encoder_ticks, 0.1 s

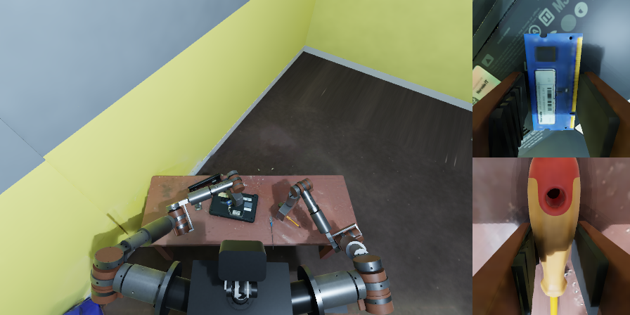R joints -65 74 73 -95 26 113 -18, 430 -262 19, 0 0 -100, 76 -65 0, 21. L joints -137 -105 146 -54 -31 92 -9, 495 41 49, 1 0 -100, -83 -56 -1, 30. Camera -129 12 1384, 57 1 -82, 3 -100 1
1309,2886,2879,970,2339,3331,1848,21,492,855,3707,1431,1701,3093,1941,30

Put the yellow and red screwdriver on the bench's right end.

1309,2886,2879,970,2339,3331,1848,16,492,855,3707,1431,1701,3093,1941,26
